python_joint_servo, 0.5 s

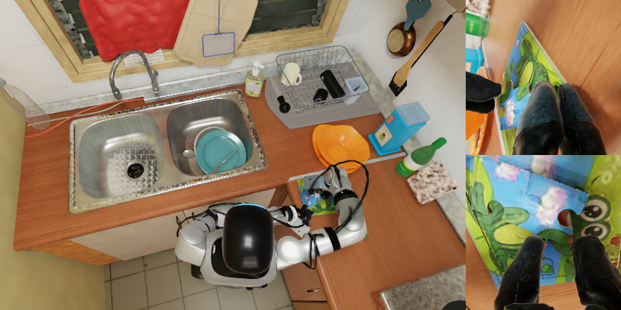R joints -98 -86 114 10 19 6 68, 264 -308 34, 1 -1 -100, 100 0 1, 22. L joints -56 -17 -79 21 17 25 -13, 187 -262 13, 22 -88 -43, -47 29 -84, 0. Camera -118 26 1010, 47 2 -88, 7 -100 2
right.servo_j([-1.702, -1.502, 1.985, 0.173, 0.326, 0.109, 1.184])
right.gripper.move(0.022)
left.servo_j([-0.981, -0.304, -1.378, 0.374, 0.305, 0.440, -0.224])
left.gripper.move(0.000)

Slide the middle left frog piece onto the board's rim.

right.servo_j([-1.684, -1.439, 1.987, 0.232, 0.355, 0.106, 1.226])
left.servo_j([-0.967, -0.285, -1.402, 0.394, 0.287, 0.468, -0.273])
